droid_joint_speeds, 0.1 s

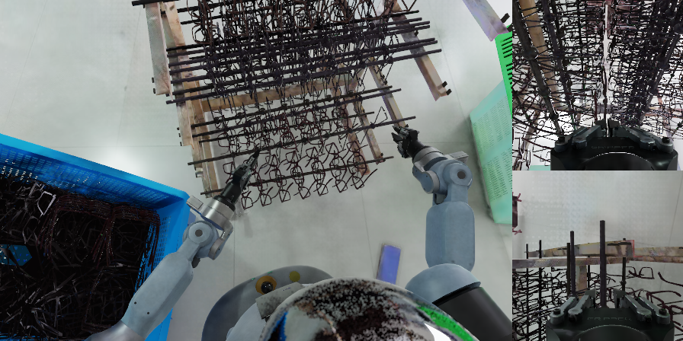R joints -76 69 68 102 118 -18 45, 435 -571 493, 79 -19 -59, -58 8 -81, 25. L joints 39 -56 29 -98 -125 -1 9, 484 -103 569, 63 -78 -3, 5 0 100, 4. Camera 122 37 1389, 35 -13 -93, -35 -94 0

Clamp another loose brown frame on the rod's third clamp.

[0.00, 0.00, 0.00, 0.00, 0.00, 0.00, 0.00, 0.75, 0.01, -0.03, 0.02, 0.07, 0.02, 0.01, 0.06, 1.00]
